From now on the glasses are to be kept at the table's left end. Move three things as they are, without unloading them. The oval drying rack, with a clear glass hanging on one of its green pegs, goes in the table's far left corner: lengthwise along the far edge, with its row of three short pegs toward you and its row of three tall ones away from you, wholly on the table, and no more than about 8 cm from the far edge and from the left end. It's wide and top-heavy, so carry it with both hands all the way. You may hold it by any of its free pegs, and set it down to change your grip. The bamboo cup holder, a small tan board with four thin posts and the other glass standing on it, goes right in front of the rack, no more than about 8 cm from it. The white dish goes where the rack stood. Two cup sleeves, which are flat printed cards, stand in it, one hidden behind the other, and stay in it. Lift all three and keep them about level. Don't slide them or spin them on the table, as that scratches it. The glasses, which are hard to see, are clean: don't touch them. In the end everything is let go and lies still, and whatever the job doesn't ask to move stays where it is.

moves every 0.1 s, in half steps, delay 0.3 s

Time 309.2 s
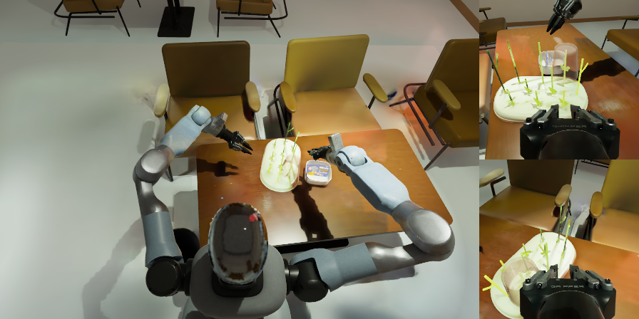C556 R582759445478572566593495536021e627678313 L515767447577561483479500402022e421704379

R484494501502514499500 L506508498
R481494501500522500500 L509510499
R470490501501522502500 L512512497
R478496500500512500500 L509510496
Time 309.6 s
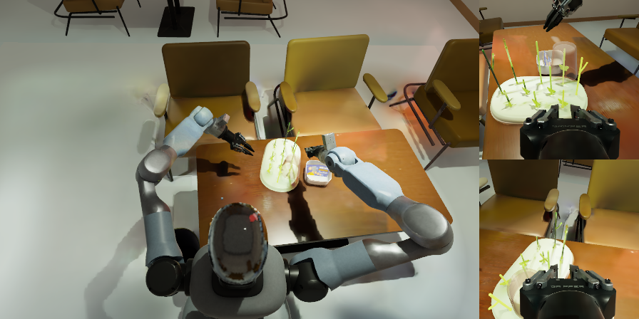C556 R578756446487570570597496523021e622672315 L517769446577561482477500403022e423705379

R482500498500512500500 L509510496500502500500
R480496499498520501500 L509512496
R471494496498520501500 L512512497500502500500
R480496499500512500500 L508508497
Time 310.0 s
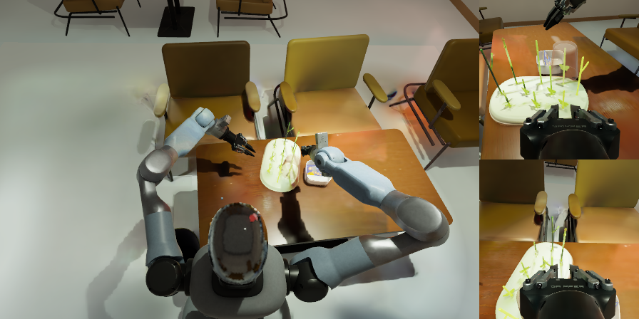C556 R575754447496570572600497509021e618667319 L519771446577561482477501403022e423706380

R483500497500512500500 L508508497
R483500497500518500500 L506510498500502500500
R476498497499516498500 L509510496
R481500496497514499500e495510528 L509510499
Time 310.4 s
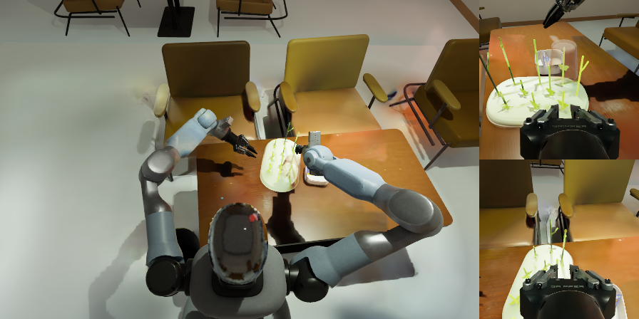C556 R571753447504570571600498496021e613663323 L521772445577561481476501403022e425707380

R489500498498510501500e512524521 L504506499
R488500501499510503500 L504508499
R489498502501514502500 L506508498500502500500
R488498501500514500500e497516528 L508508497
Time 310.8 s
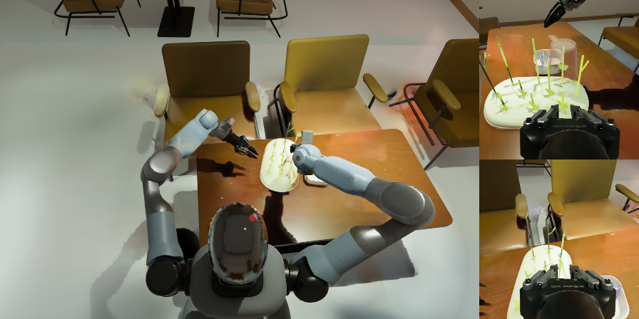C556 R568752446512570570599497486021e610661328 L522774445577561480475501403022e426707381

R490500500500512500500e510528529 L506508498
R488500501499512503500 L504508499
R491500501498510501500 L504506499
R494498502500512500500e503524529 L506506498
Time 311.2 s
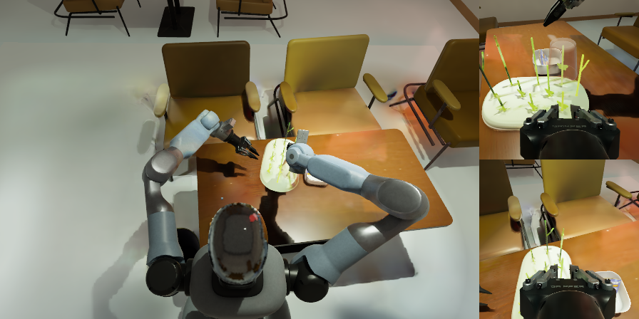C556 R565752446519570569597497476021e609663333 L523775445576561480474501403022e427708381

R496500501501516502500e506534534 L506508498500502500500e504516502
R488504501499518503500 L508510497e505518504
R488502501498518501500 L511506498
R494498502500512500500e502528528 L506504498
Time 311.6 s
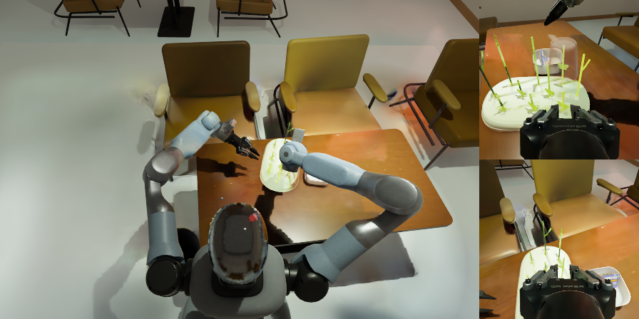C556 R564751445524571566595498468021e608666338 L524776445576562480474501404022e427709381

R498500501501512502500e510540529 L504506499
R497508499499516503500 L506508498
R496506501498518501500 L508510497500502500500
R499502503498516501500e490518528 L506508498
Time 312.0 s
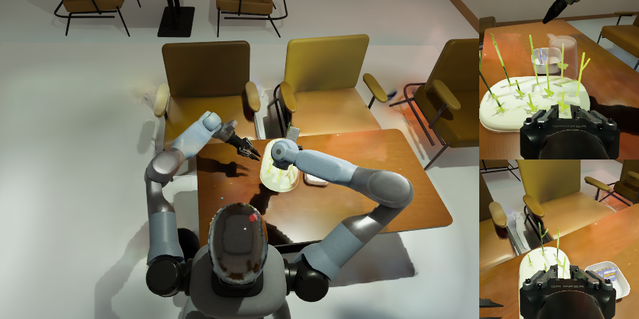C556 R562751445530571564591498459021e607669343 L525777444576561479473501404022e428711382

R502502503501508502500e504522517 L504504499
R501504502
hold
hold
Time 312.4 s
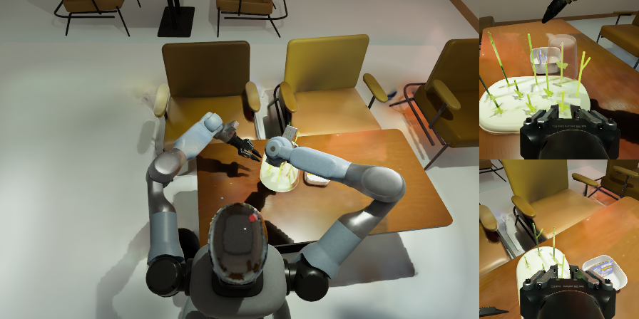C556 R562752445537572559586499449021e605672349 L526779444576561479472501404022e429712382

hold
R507510507 L509508496
R510518515 L520514494
R514522517 L525518490
R515520519e508530516 L526518492
R517520518e510534515 L523518494
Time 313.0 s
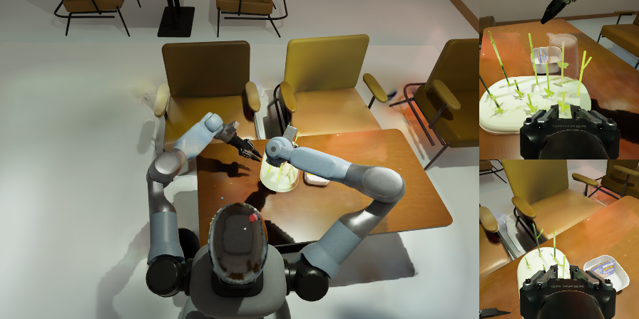C556 R562753446536571560585500448021e606674350 L528779444576561479473501404022e430712382

R510518510498502501500 L515512494
R507512510 L512512497
R506512513 L514512495
R509514513 L515514494
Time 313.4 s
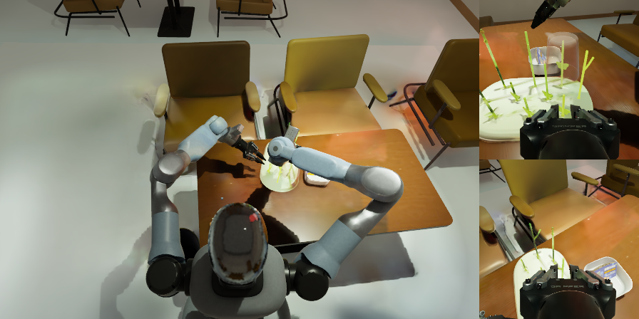C556 R565757449537572559585500448021e607679351 L532783442576561478472501404022e432714383

R511514512e505524511 L514512495e508518502
R508512512e505524511 L514512495e508520502
R507514510 L515506497
R507510510 L512508497
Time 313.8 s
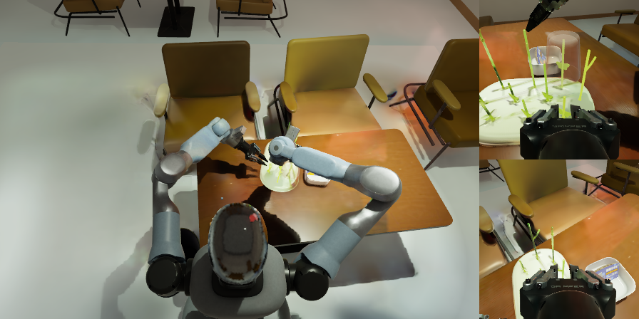C556 R566759451537572559585500448021e607680352 L535784442576561479472501404022e433715383

R506508508 L511508498
R507508507 L508508497498502501500
R507508507 L508506497
R506506506 L506504501
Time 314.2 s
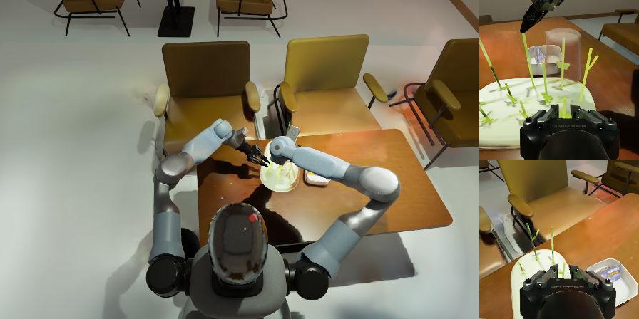C556 R567761453537572559585500448021e608683354 L537787441576561479472501404022e434717383

R503506505e503516508 L504506499
R504506507e503518508 L506506498
R504510507 L508508497
R504508507 L508508497e497516499
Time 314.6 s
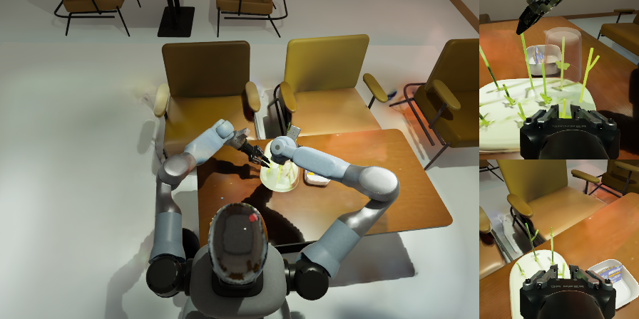C556 R568763455537572559585500448021e608684354 L539788441576562477471500404022e436718383

R504506507 L506508498e497516499
R506506506 L509502499
R506508506 L506504501
R506510506 L509506499
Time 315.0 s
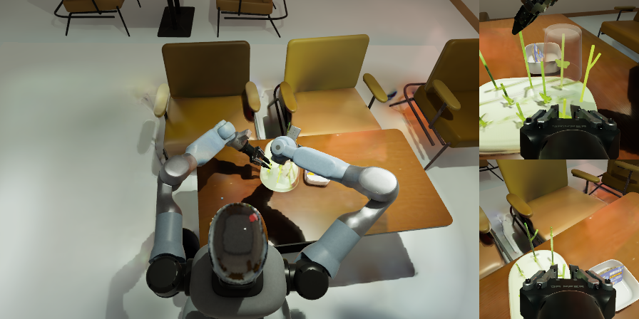C556 R569764455537572559585500448021e609686355 L540789440575562477471500404022e437720383

R506506506 L506504498
R502502503500502500479 L502502499500500500478
R501500502500502500479 L500500500500500500478
R500500500500500500486 L500500500500500500487
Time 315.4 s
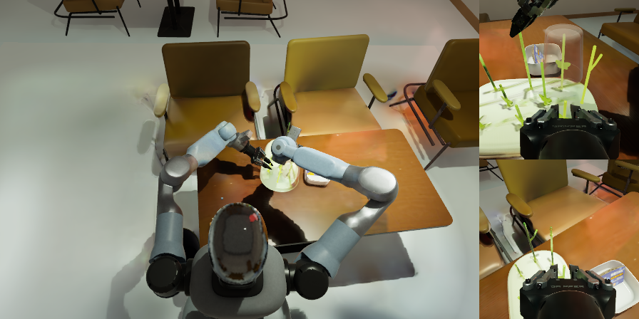C556 R569766457537572559585500448021e609687355 L542790440575562477471500404022e437721383

hold
hold
hold
hold
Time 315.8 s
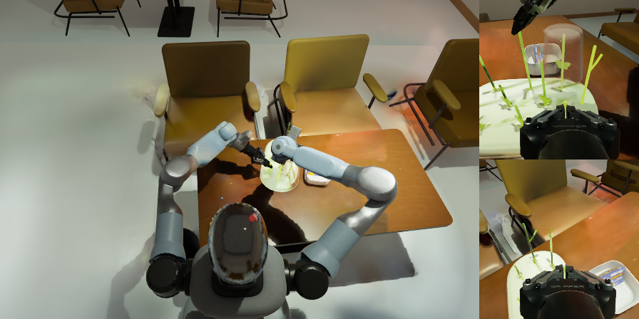C556 R570766457537572559585500447004e608687355 L542790440575562477471500404005e437721383

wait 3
R500490500 L500490500
R500478500 L500478500
R501460502 L498460501
R501444504 L499446506
R499440506 L499440506
R501442504 L501442504
R501462504 L501462504
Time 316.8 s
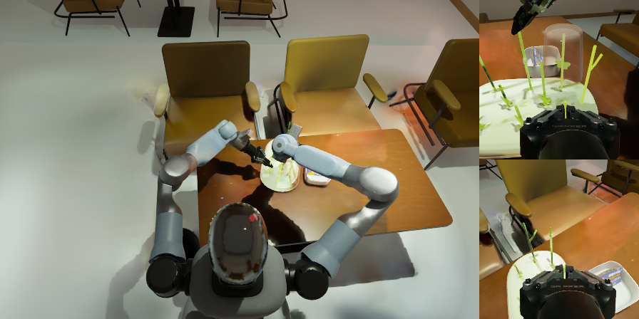C556 R570762456537572559585499447004e609686354 L542786439575562477471499404005e437719383

R499480503 L501482504
R499494503 L499494503
R501494502 L499494503
R501494502 L499494503
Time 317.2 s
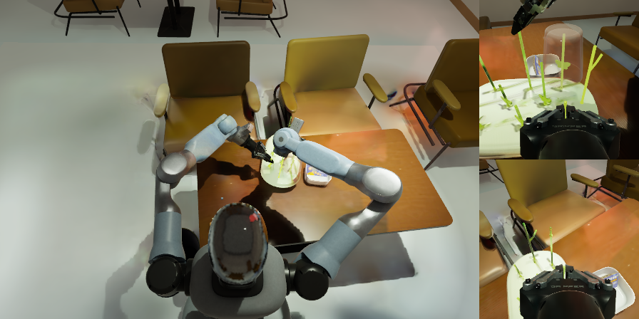C556 R570754457537572559585500447004e609683353 L542779439575562477471500404005e436715383

R499494503 L499494503
R498494501 L501494502
R500496500 L500496500
R500496500
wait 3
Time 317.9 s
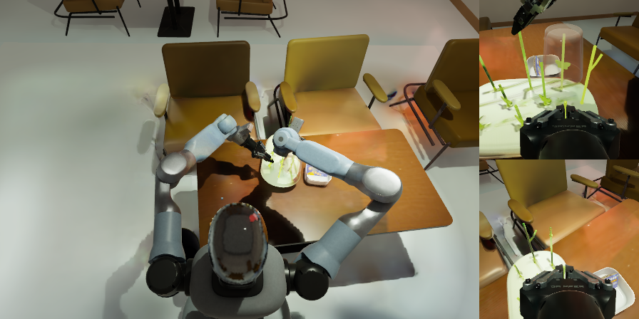C556 R570753457537572559585500447004e609683353 L542778440575562477471500404005e435714383

R491502504500494500496 L493502497500492500496
R481502508500486500496 L488502493500486500496
R472504509500482500496 L485504488500484500496
R471504507499482498496 L487504487500482500496
R470504509499480498496 L485504486500482500496
R475506505500484500496e510516500 L488504486501486502496
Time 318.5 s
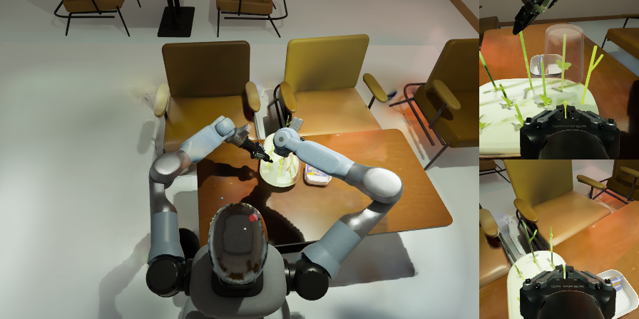C556 R567753458533572561588500452004e609683352 L540778439577561483478500402005e429713382

R475506505500484500496e512520499 L489504488501486502496
R473506506500482500496 L489504488500484500496
R470506509498480501496 L487504487500484500496e456508484
R470506509498480501496 L488504486498484501496
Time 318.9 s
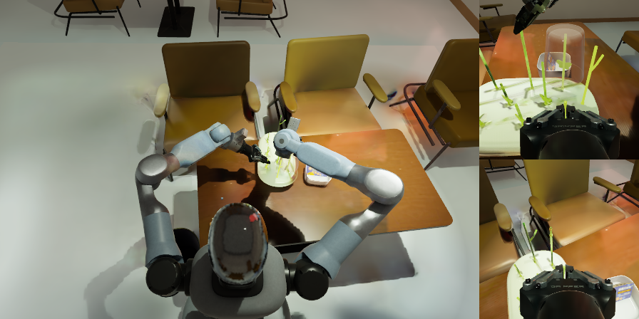C556 R562754460526571565593500463005e610685352 L538778438579562493491501400005e418711379

R483504504500488500496 L496504491500490500496
R482506502500490500496 L496504491499490498496
R476506507500484500496e508520504 L494504492499486498496
R470508509498480501496e508524504 L490506490500484500496
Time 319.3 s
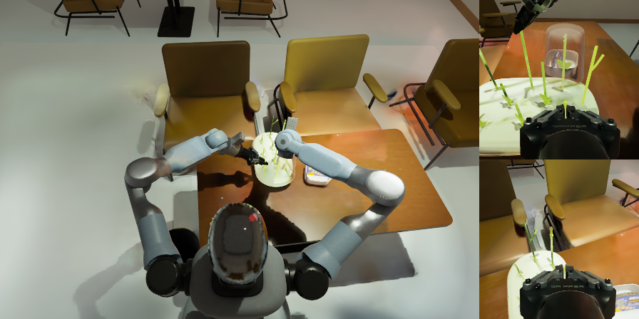C556 R557754462517572568597500476005e612687352 L535779437578562503503501400005e410712376

R468508507498482501496 L490506490500482500496
R481504503500488500496 L494504492500490500496
R481504503500488500496 L497502492500490500496
R474504508500484500496 L494502494500486500496
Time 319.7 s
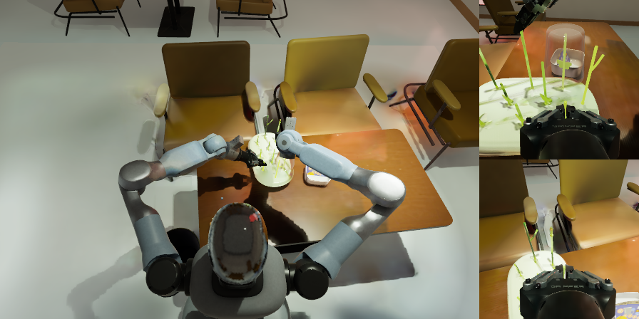C556 R553754463511571569599500485005e613689352 L533779437578562510512500401005e406712374

R468506507497482499496 L493504493500484500496
R468506507497482499496 L493504493500484500496
R479506505500488500496 L497504495500490500496
R478506503500488500496 L497504495500490500496e494488494
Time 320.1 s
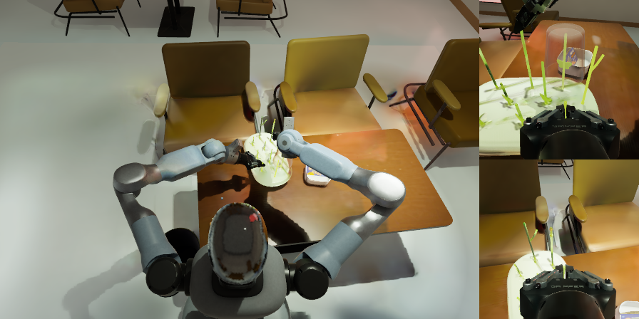C556 R547755465503571570600499497005e613690352 L531780436576562519524500403005e401713371

R473504504500484500496 L495502496499484498496e491486494
R467506505498480501496 L492504496502482499496
R468506507498480501496 L491504497503484501496
R481506503498488501496e490482500 L497502495500490500496
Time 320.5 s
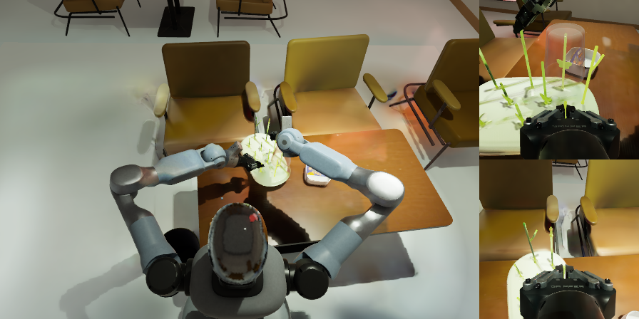C556 R544755466497571570600499505005e613690352 L530780436574562526533500405005e399713370

R481504503498490501496e488476501 L498502497500490500496
R476502507500484500496 L498500501502486499496e500488500
R470504506500480500496 L496502501500482500496e502486499
R470506506498482501496 L494502499500482500496
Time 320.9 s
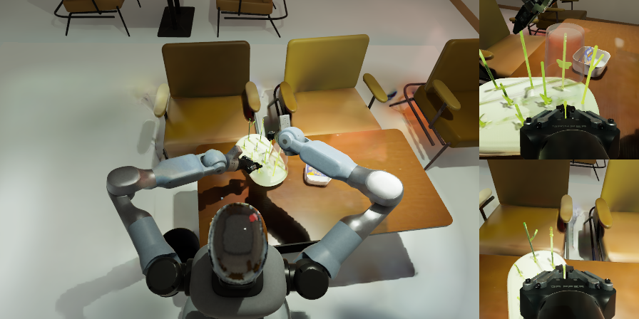C556 R538756467488572569598499518005e612689353 L528781436570562535544500410005e397713369

R481506503498490501496e485476503 L496502498500490500496
R481504503498488501496e481470501 L497502499502490499496
R476500504500484500496 L498500504502486499496
R472502505500482500496 L497500502500482500496e508496504
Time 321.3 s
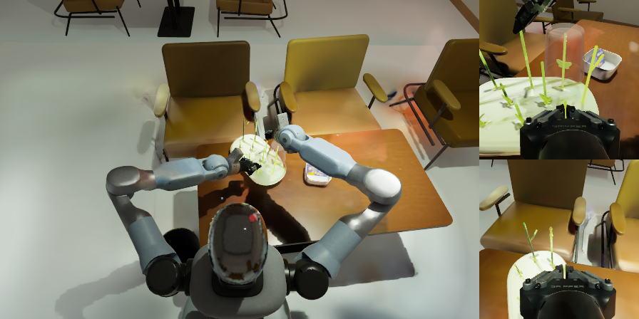C556 R533756468480571567596499529005e611688353 L527781436566562542554500416005e397711368

R470504506500482500496 L495502503500482500496e509494506
R469506504497482499496e474474508 L495502503501482502496
R469504504497480499496e470466509 L496502505503482501496
R473500506500480500496 L497500507502482499496
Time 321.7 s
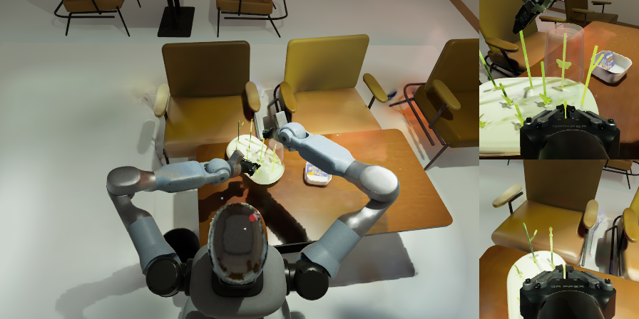C556 R527756470472571565591499540005e608684354 L526781437560562550564500423005e398712369

R476504504500482500496 L499500506502484499496
R475506505498482501496e473480511 L497500507500482500496
R473506504498482501496e466474511 L497502507500480500496
R475500505499480498496 L500498510502480499496
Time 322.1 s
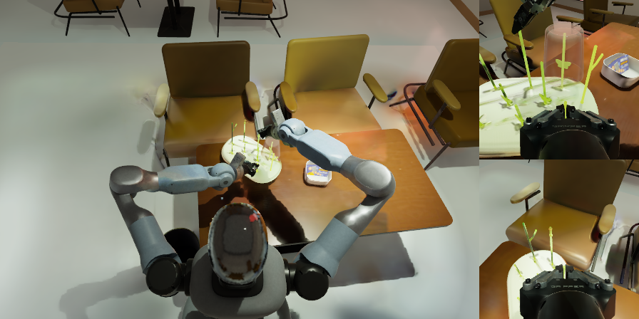C556 R521756471463571560585499553005e603680356 L524781438553562558574500432005e400712370

R478502503499482498496 L501498509502484499496
R476504504498484501496 L498500511502482499496
R473506504498480501496e467486515 L498502511500480500496
R472504505498478501496e459484518 L496500512500478500496
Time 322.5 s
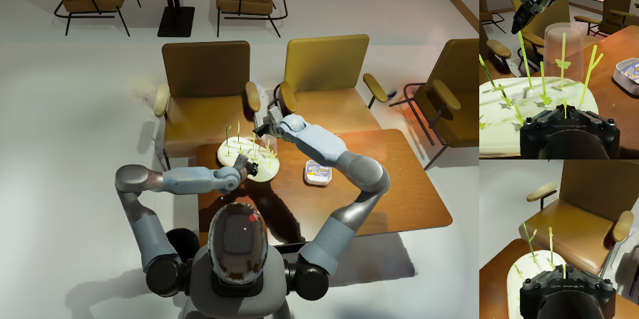C556 R515756471455572554576499565004e598677359 L523781440544562565582500443005e404714373

R482500505500484500496 L501496512502484499496
R482500505500486500496 L500496514502484499496
R476504504500480500496 L497500514502480499496
R472504505498478501496 L497500517502476499496
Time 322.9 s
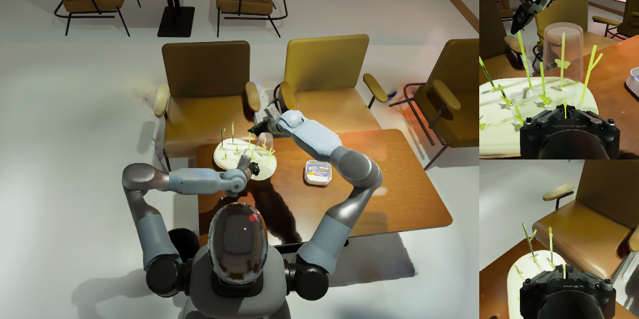C556 R509756472448572547566499575005e592676362 L522781442534562570590501456005e409715375

R483504504498486501496e470498516 L501500512500484500496
R485504506500486500496e467498515 L500500514500484500496
R478502503500480500496 L497500517502480499496
R473504504500478500496 L495502518502476499496
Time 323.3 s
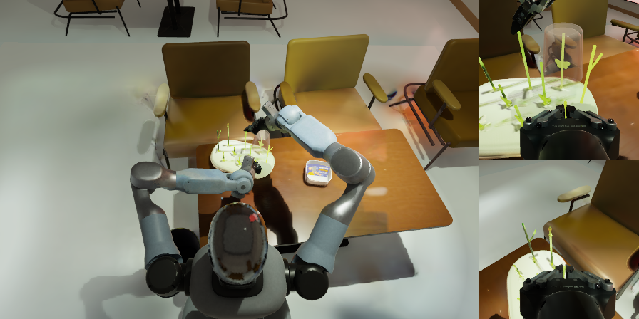C556 R505756472442572540556499583004e588677365 L521781444525562574595500468005e414716378

R483506504497486499496 L497504514500484500496
R486506505498488501496 L497504514500486500496
R482508502500484500496 L494506516500484500496
R479510502500484500496 L494508516500482500496e536488510
